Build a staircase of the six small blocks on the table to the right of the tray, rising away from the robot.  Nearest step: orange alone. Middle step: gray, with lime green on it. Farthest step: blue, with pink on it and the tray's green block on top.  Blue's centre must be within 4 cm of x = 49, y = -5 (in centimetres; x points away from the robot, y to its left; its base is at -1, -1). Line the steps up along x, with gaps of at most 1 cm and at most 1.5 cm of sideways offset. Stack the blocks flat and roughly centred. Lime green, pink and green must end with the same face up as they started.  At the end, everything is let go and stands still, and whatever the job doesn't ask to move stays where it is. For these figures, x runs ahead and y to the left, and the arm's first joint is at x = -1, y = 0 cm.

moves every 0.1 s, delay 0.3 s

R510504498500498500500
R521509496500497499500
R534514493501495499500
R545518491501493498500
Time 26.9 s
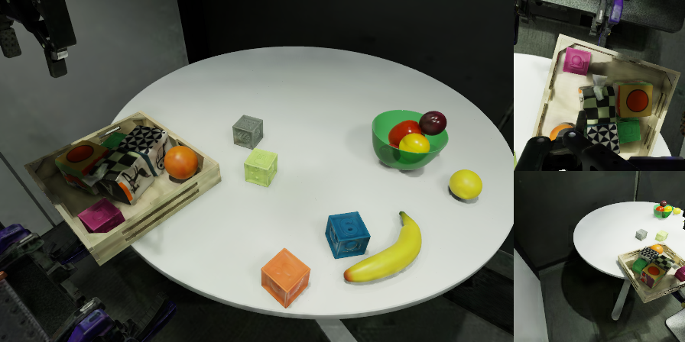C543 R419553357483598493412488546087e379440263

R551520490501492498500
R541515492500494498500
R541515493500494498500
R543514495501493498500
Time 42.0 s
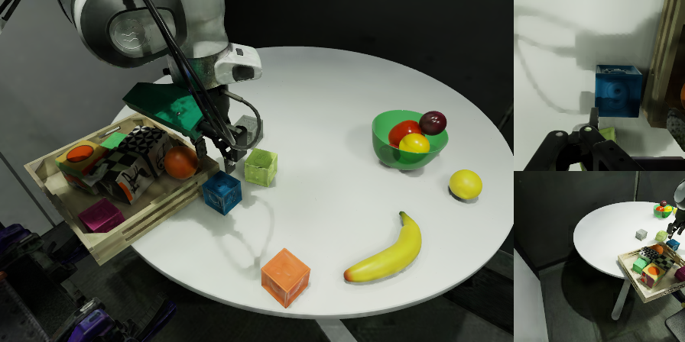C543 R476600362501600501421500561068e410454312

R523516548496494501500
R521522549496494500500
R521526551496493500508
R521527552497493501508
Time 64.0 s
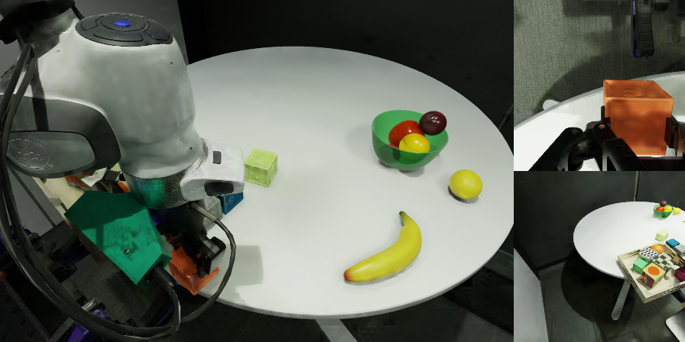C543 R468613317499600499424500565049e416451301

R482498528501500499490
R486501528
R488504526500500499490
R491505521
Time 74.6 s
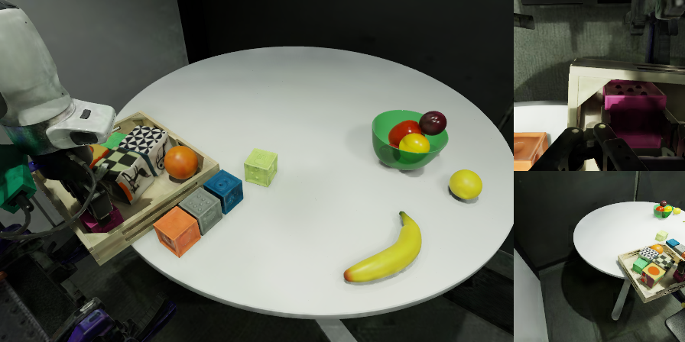C543 R423614342499600500423500564048e398448307

hold
R500492495
R498483491
R498462491
R493441491
R486422493e485468362
R481430493502502504490e489473371
R482420491502503503490e482481356
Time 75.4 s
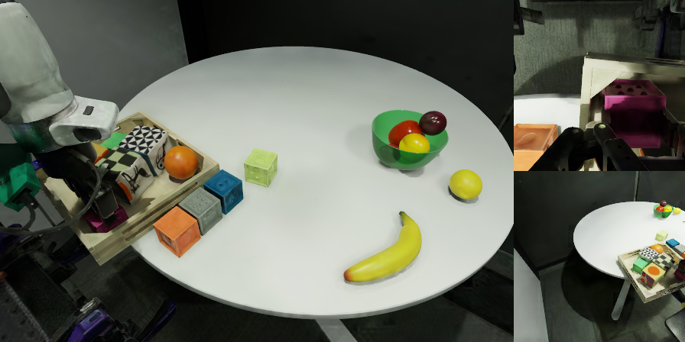C543 R427612341503600499422503563048e397447304

R495422494503503502490
R508426499503502502490
R522450504502502501490
R533472508
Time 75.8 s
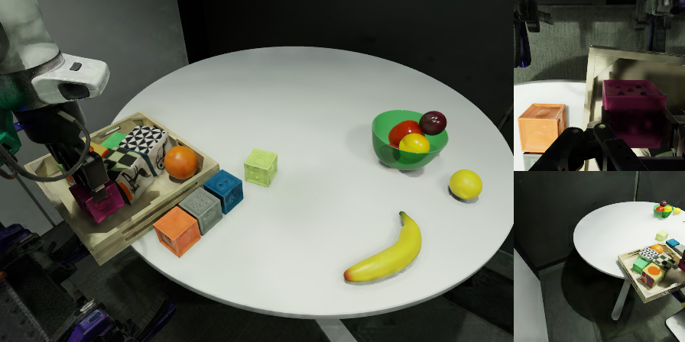C543 R427596342501600498422502563048e394440282

R538491510
R542505510
R543513512496499501490
R543517515497498501490
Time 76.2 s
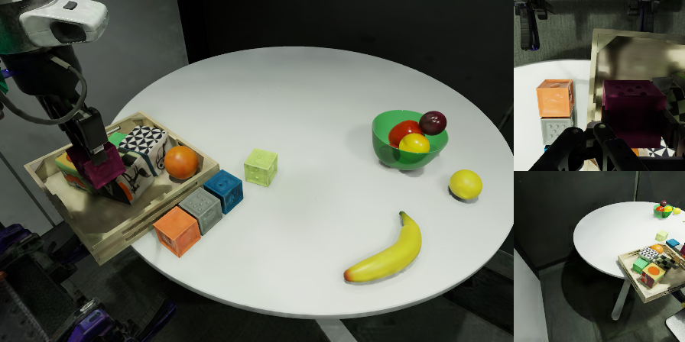C543 R433581345500600503423499564048e392440264

R544518518497498500490
R545519519498498499490
R545518519
R545519519
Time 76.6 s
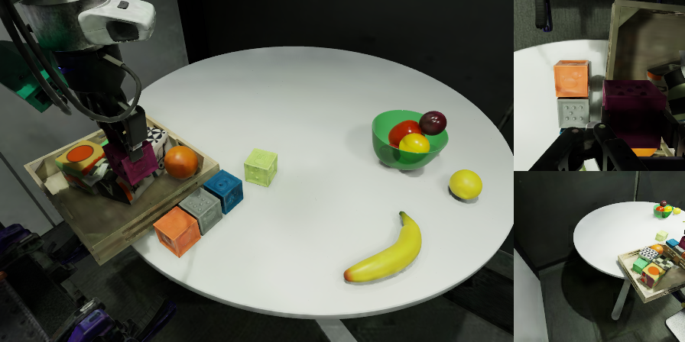C543 R446583348499600502423498564048e396440274

R545519519
R545519519
R543520517
R539521515
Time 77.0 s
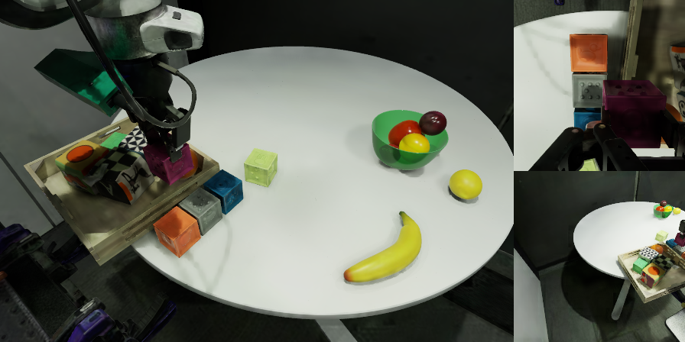C543 R459587352499600502423498563048e399442290

R531520513
R524517512
R518513511
R510508509
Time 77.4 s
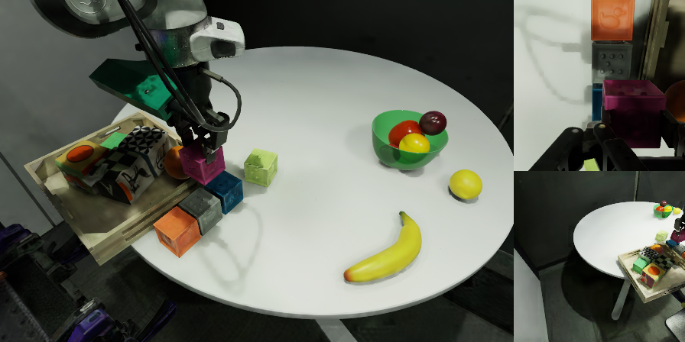C543 R472592356501600501422500563048e402447304

R504507507
R499507506
R496507505
R496508505
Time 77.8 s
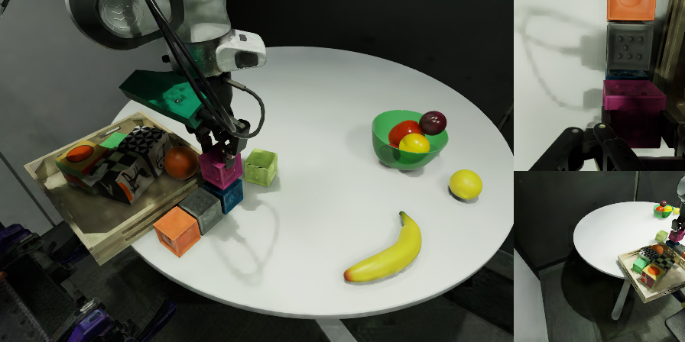C543 R478597358502600500422502563048e405452312

R497508504
R498508505
R498506505
R498503505
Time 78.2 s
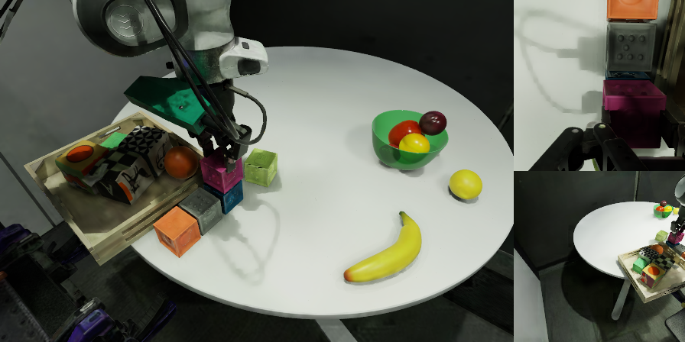C543 R478600358501600499422501563048e406454314

R498500505
R498499505
R498499505
R498499504
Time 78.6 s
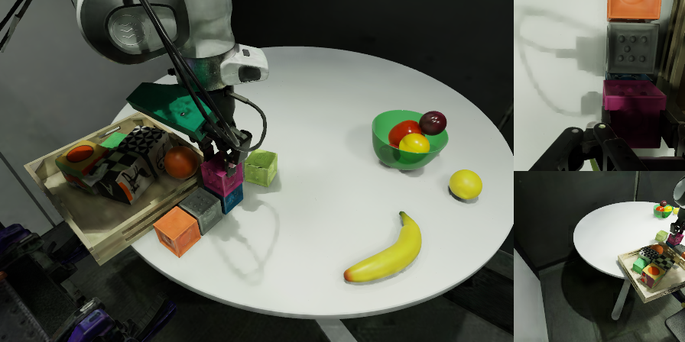C543 R478602358500600499422501563048e407455315

R498499503
R498499502
hold
hold
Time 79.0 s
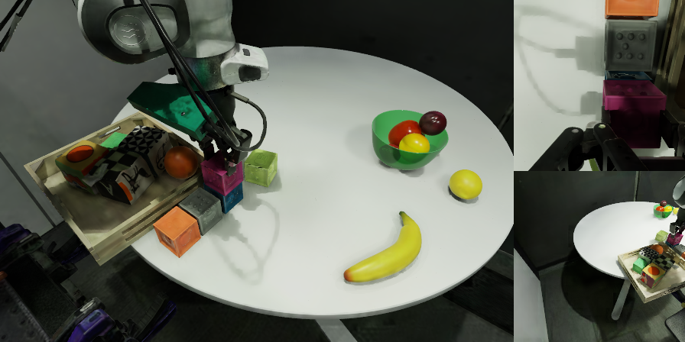C543 R478602359500600500422500563048e407455315

hold
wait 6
R499499499500499500532
R499499499500499500532
R499499499500499500532
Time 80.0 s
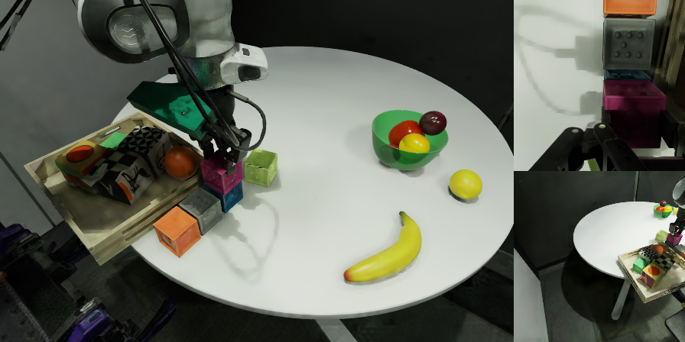C543 R478602359500600500422500563048e407455315

R499499499500500500525
R500499499500500500516
R500499498500500500508
hold
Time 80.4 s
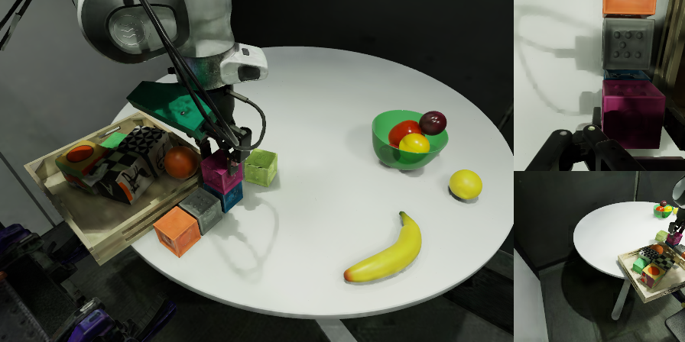C543 R477602359500600500422500563067e407455315

hold
hold
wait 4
R496490496
R493480493499499500500
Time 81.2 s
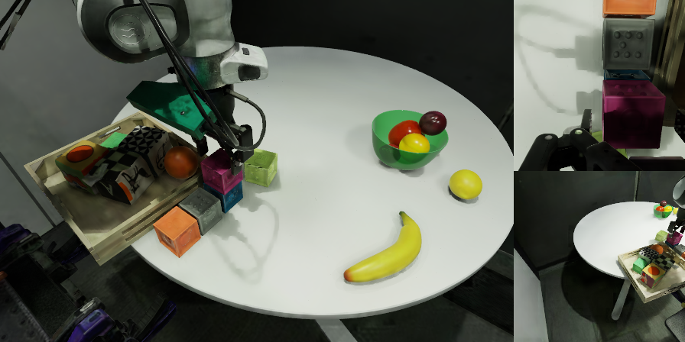C543 R478602359500600500422500563079e407455315

R503474503499496500500
R512471514499494501500
R518473522499493501500
R527485529499492501506
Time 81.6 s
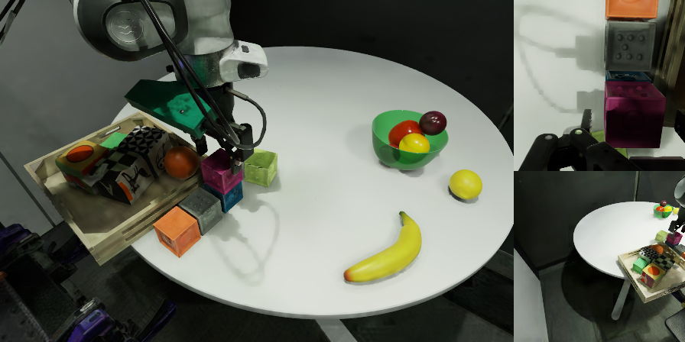C543 R478600358501600500421500561079e407454313

R534497532498490501506
R539508534497489501500
R533515527496492501500
R528529525496493501500
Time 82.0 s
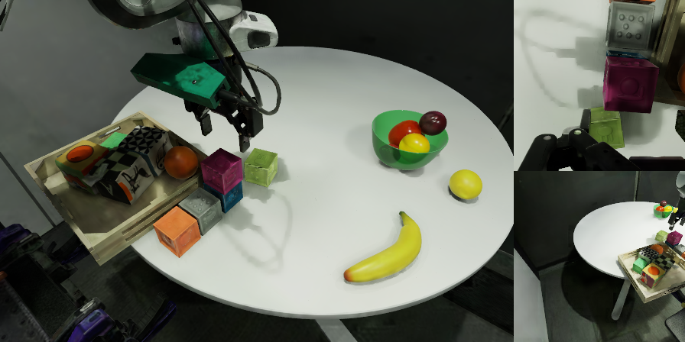C543 R482591363501600503417499556083e406452311

R522537523497494502500
R519540522497495502500
R517538520498496502500
R516533519498497502500
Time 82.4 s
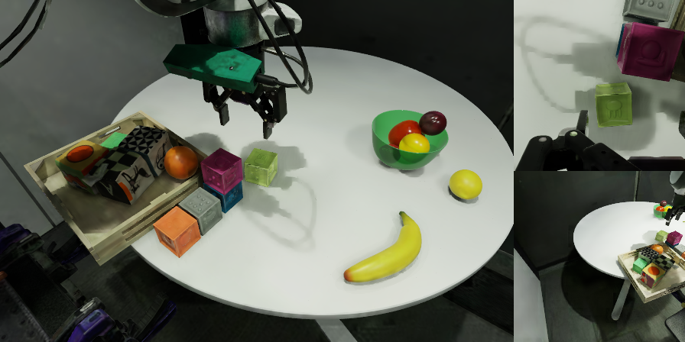C543 R490592369502600502413500548085e410456316

R512529516499498501500
R509525514
R506523512
R505521511
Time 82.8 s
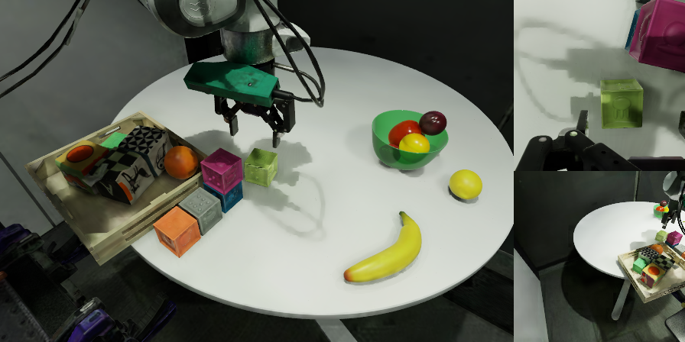C543 R494600372501600500411501545085e415462321

R505521511
R505521511
R505521511
R505519510
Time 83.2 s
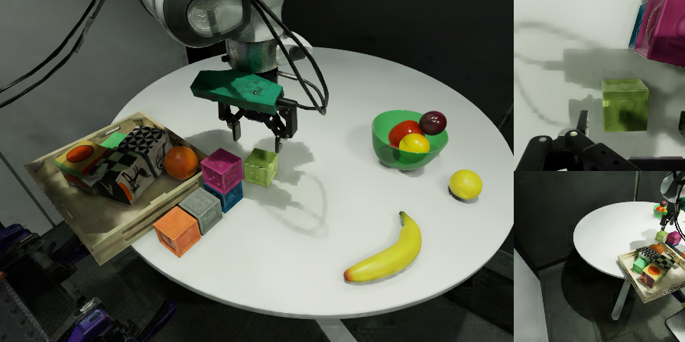C543 R495604373500600500410500544085e416465323

R505516510
R505513510
R504512510
R504511510
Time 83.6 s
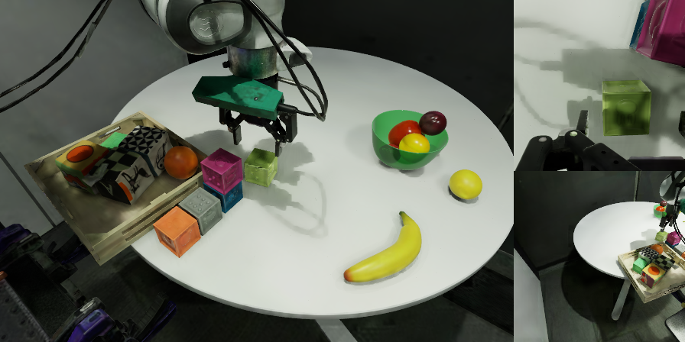C543 R495606373500600499410500544085e417467324

R504511508
R503509505
R502505503
R501501501
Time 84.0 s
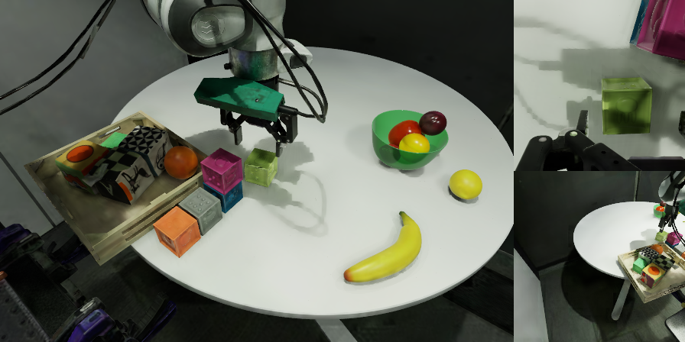C543 R495607375500600500410500544085e418468325

R500498500
R499497500
R499497499
R498497499
